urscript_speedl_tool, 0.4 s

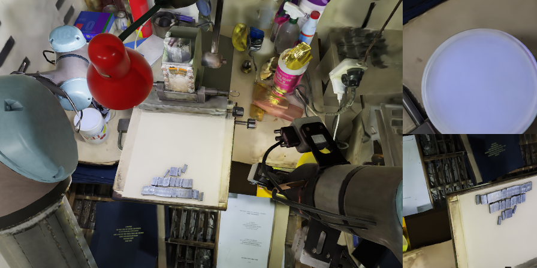R 116 489 164, -28 87 40, -89 -39 23, 45. L -322 800 506, -3 100 -1, -82 -2 58, 11. Camera 877, 0 88 47, 100 0 0

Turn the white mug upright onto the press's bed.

speedl(in_tool([0.000, 0.000, 0.000, 0.00, 0.00, 0.00]), a=5) # right
rq_move(124) # right
speedl(in_tool([0.026, -0.012, -0.165, 0.01, -0.04, 0.01]), a=5) # left
rq_move(252) # left
